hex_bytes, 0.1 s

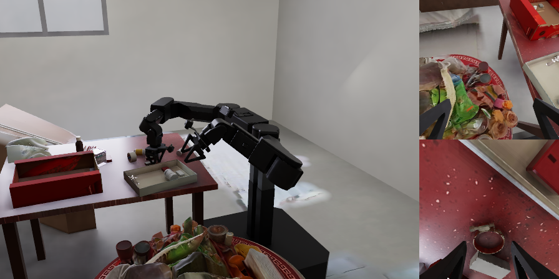R -280 774 1773, 0 100 -1, -39 -1 -92, 54. L -93 547 1321, -78 61 -15, -19 0 98, 99. Base. Camera 803, 0 34 94, 100 0 0

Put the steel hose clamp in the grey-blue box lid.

7FF8028058008008007CF800800800800800800021800800800
